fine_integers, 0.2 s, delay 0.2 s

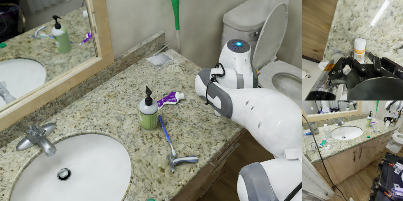R 754 276 15, 17 0 -99, -1 100 0, 64. Camera 8 336 879, 60 18 -78, 30 -95 1
75432,27607,1549,-115,29683,-53,6430

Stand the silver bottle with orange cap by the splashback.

74603,27124,5187,-214,29485,17,6392
